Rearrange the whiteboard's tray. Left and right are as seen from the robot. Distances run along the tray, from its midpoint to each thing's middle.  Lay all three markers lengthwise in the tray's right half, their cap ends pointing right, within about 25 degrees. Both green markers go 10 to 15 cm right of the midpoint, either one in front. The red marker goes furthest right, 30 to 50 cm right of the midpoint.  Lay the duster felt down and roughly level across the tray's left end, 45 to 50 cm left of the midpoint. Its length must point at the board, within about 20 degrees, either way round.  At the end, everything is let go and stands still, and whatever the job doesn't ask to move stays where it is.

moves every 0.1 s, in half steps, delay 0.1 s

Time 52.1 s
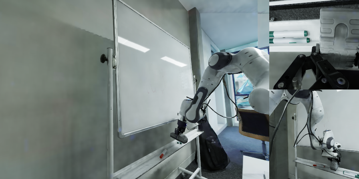C495 R594584505483594531420505440058e643448414

R495506505
R495504505
R495504505
R495504505
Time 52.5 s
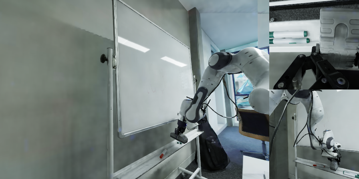C495 R594584505483594531420505441058e643448414

R497506505
R497506505
R497506505
R497504505
R498502507
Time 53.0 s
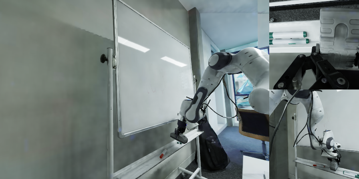C495 R594584505483594530419504441058e643448415

R498500507
R497500505
R497500503
hold
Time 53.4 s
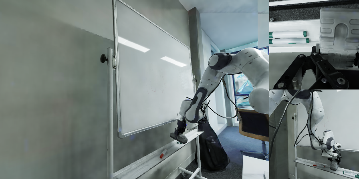C495 R594585506482594531419504441058e643448415

hold
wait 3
R486498485
R467498469
R448498449
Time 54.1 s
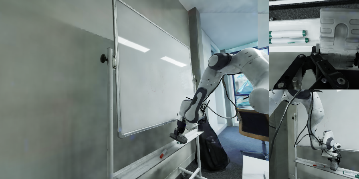C495 R593585505482594531420505440058e642448415

R435496432499500502490
R433492422
R436486419
R443480420
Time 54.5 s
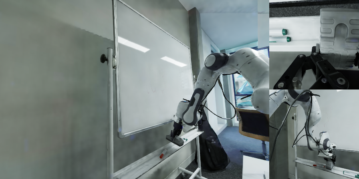C495 R582587498480593530421503438058e635448414

R444478417500502500490
R444478417
R446478417
R446480419
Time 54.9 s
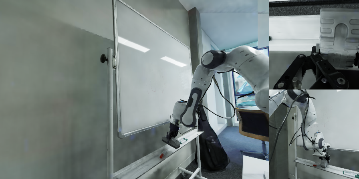C495 R570587488480593529422503437058e626446410

R445480419500502500490
R445480419
R445482419
R445482419499504502490
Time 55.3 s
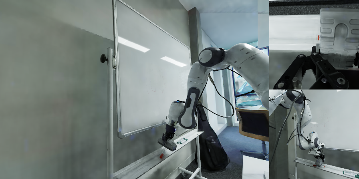C495 R559586478480593529423503436058e617444404

R445482419
R445484421497504503490
R447484423
R447484423499502502490
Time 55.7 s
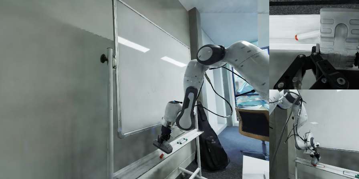C495 R548586468479593529424502435058e610443399

R447484423
R445484421
R445486421
R446486423496504501490
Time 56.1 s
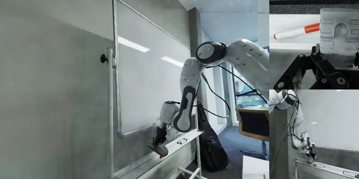C495 R537585458478593529425502434058e603442392

R448486424
R449486428e478488452
R448488433498504499490
R446488431
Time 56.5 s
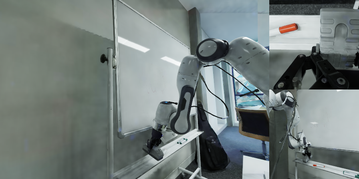C495 R527585447475593527425500434058e598442386

R444490432
R444492434500504498490
R443494436
R444500440
